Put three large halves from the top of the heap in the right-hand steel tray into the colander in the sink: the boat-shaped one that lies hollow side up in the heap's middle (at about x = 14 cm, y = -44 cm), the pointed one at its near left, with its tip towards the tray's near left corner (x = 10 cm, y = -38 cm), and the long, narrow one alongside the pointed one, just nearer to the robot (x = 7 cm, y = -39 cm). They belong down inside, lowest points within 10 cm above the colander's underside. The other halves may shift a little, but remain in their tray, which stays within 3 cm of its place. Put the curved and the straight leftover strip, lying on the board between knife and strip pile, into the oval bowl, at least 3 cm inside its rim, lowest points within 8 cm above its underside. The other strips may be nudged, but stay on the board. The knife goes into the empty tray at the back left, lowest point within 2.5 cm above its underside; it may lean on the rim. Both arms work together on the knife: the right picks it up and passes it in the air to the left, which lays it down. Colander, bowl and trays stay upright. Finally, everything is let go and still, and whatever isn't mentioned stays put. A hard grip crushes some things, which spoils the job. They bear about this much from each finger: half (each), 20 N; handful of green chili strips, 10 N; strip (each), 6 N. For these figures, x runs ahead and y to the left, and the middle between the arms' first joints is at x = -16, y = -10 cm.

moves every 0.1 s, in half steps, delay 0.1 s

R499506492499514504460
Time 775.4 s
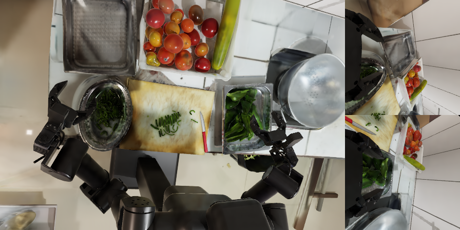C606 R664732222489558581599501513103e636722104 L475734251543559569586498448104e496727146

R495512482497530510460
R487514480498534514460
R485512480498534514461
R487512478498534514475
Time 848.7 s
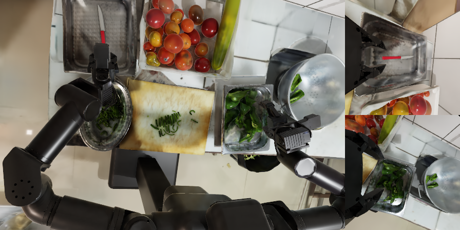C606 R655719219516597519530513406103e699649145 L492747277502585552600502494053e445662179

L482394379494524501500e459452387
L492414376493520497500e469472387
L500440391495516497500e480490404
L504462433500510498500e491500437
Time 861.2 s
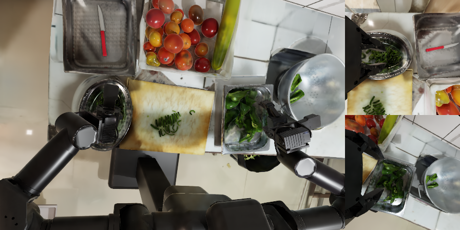C606 R655719219516597519530513406103e699649145 L497751229502599515598500483043e441657171

L575500544503500495500e524498571
L598502548503498495500e537500588
L618502550501498496500e551502604
L640506542499498494500e567506614
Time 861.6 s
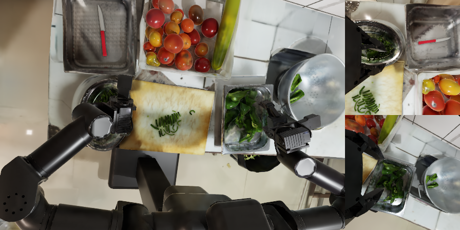C606 R655719219516597519530513406103e699649145 L512750238505598517599498486043e446657183

L654508530497496494500e583512615
L665512510495494497500e599516613
L671516491492494497500e615520607
L669518469490496499500e625524595
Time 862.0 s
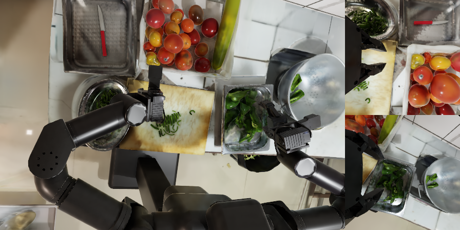C606 R655719219516597519530513406103e699649145 L546752243507599515600494494043e466660206

L663518452490494501500e631526580
L656518433486494502500e634526563
L640518421486496504500e630526548
L619514418488496504500e622524533
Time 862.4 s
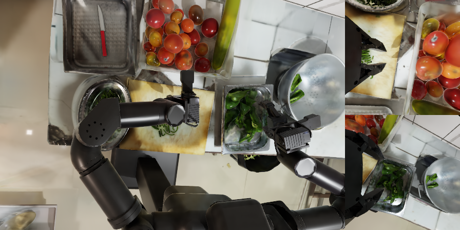C606 R655719219516597519530513406103e699649145 L575755233504600508600496501043e490664220

L599510415489496506500e608522519
L578506424491496505500e591518511
L560504437492498503500e569514504
L533504461494500503500e540508500
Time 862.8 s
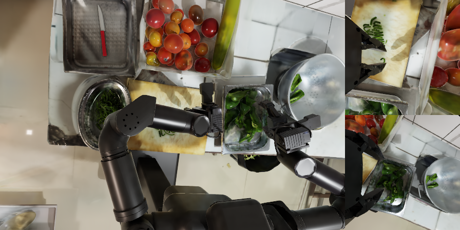C606 R655719219516597519530513406103e699649145 L591756219501600501600499505043e507668223

L514502484e518504499
L505502495
hold
hold
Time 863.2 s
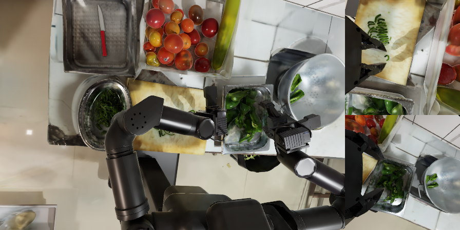C606 R655719219516597519530513406103e699649145 L592757217500600500600500505043e510668223

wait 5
L500512502
L502524502
L502530502
L502524500e499526494
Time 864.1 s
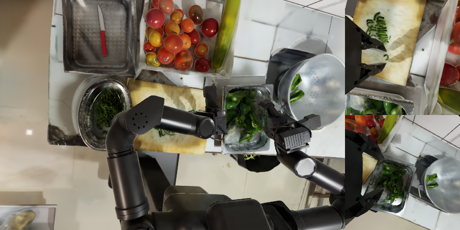C606 R655719219516597519530513406103e699649145 L593760217500600500600500505043e511670223

L500522500e497528492
L500524498
L498520500
L498514500
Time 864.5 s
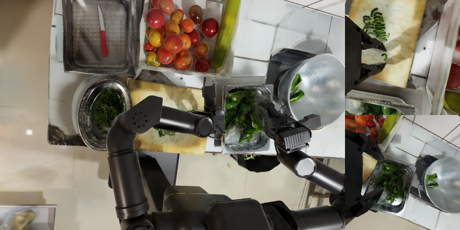C606 R655719219516597519530513406103e699649145 L593764217500600500600500505043e512674222

L500510500
L500506500500502500483
L500504500500502500483
L500502500500500500487
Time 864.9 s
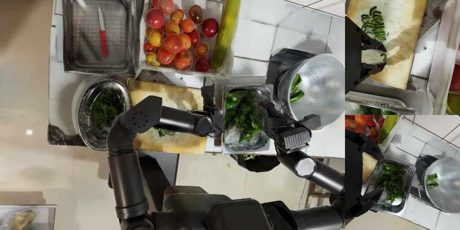C606 R655719219516597519530513406103e699649145 L593765217500600500600500505031e512675222

L500502500502500500495e495508497
hold
hold
L498490500
